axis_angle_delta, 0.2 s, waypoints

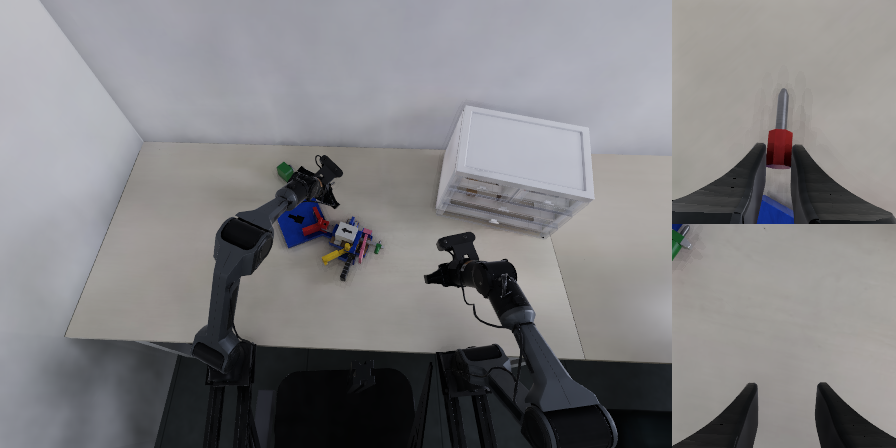R 209 -249 162, 37 9 -93, 23 -97 -1, 31. L 515 80 60, 52 -19 -83, -66 -71 -25, 13. Camera -93 13 992, 46 2 -89, 3 -100 -1

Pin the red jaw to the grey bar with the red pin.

right position: 0.0 0.0 0.0; rotation: -0.26 0.09 0.96 0.8; gripper: 3.1
left position: -3.2 -0.4 1.5; rotation: 0.65 -0.12 -0.75 21.4; gripper: 0.1
